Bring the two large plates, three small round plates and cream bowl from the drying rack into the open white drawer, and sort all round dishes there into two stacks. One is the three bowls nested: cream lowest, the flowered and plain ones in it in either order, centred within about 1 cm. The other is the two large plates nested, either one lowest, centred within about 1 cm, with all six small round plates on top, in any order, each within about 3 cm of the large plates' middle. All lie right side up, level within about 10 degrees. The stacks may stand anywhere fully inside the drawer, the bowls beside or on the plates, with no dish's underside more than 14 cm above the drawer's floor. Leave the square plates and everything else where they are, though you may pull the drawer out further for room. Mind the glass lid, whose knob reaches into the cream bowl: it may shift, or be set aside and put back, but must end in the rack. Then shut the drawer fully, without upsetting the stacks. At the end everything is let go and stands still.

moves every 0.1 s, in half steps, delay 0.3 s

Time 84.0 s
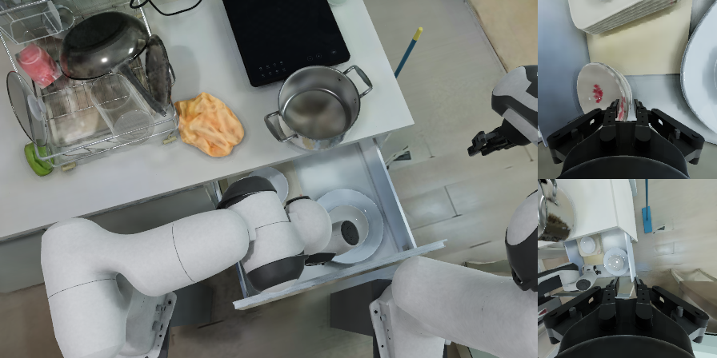C573 R623745341474597496596526513031e590614261 L516865291456589488587545519030e495701286

L506352527500504496500
L475328536501506494500
L450312543501508492500
L435304548501508488500
L427302549501508486500
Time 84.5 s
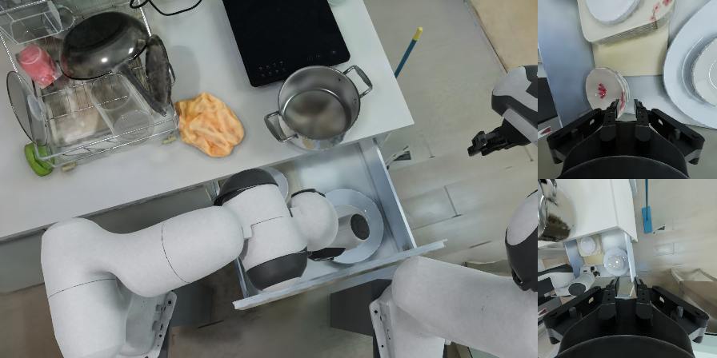C573 R623745341474597496596526513031e590614261 L521847296459591490589542518030e494685286

L425300549502510484500e400300495
L427300547502512484500e383310485
R484502504500500498500 L430302544502512482500
R467504509501498494500 L432304540502512482500
R420510523503496486500 L430308538502512482500
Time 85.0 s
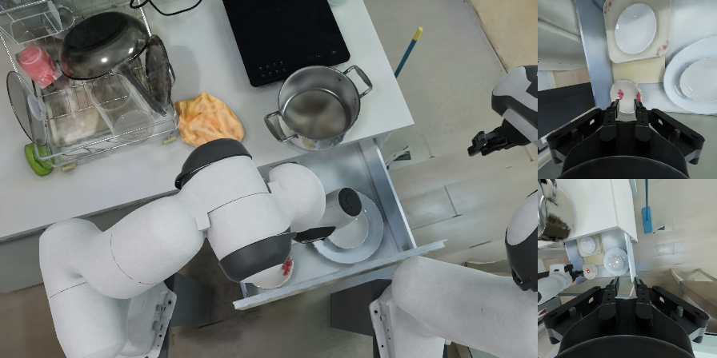C573 R623745341474597496596526513031e589614261 L512814306466594493593535515030e482653286

R378516533504496478500 L426312539503512484500
R340520539507496471500 L416318536503512486500
R322522537507494465500 L408320534505512488500
R322522529508494463500 L401326529505512488500
R329524524510492463500 L393330526505510488500
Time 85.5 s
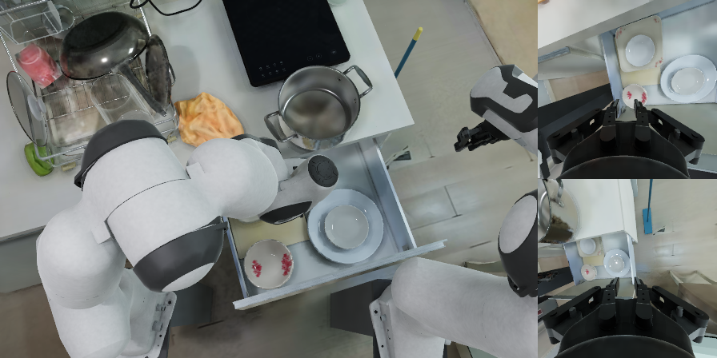C573 R610747347480598496597520516031e586614261 L501781314477597495597524510030e456627280

R338528511511492467500 L384336519505510490500
R345534501511490471500 L376340516505510490500
R349544484510488475500 L367346510507510493500
R350554474510488477500 L359352505507510493500
R351562458510486481500 L348360498507510493500
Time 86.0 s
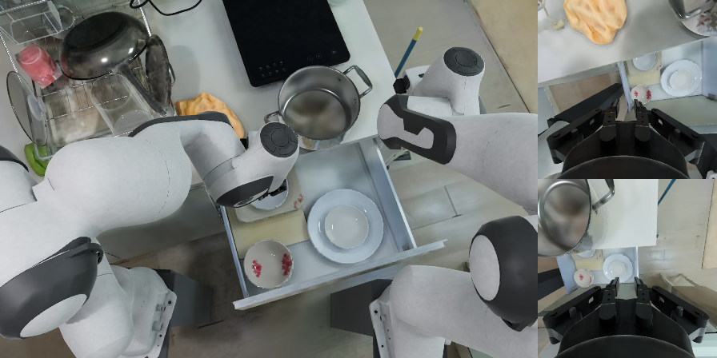C573 R576751351502600499597499524031e579614262 L484752318484599495598517505030e423615265

R350566446510484483500 L338366493509508493500
R352572428509482487500 L330370490509508493500
R353574418509480489500 L326374488511506493500e356644304
R356578408509478491500 L332382488511506493500e393650315
R359582402507478493500 L338390491513504495500
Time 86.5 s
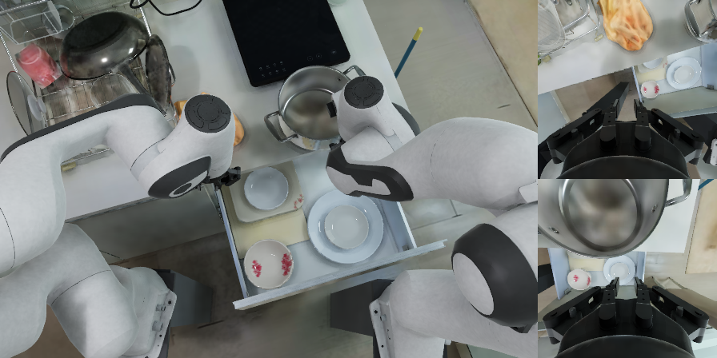C573 R548759344517598505592482535031e574616268 L459729316487599494599512499030e390623241

R362588409507474495500 L360408495512502499500
R365594415505472494500 L380422497512500501500
R376606430505470492500 L407442501510498503500
R383618441505466490500 L427454507508498505500
R397636462505460488500 L445466511505496507500
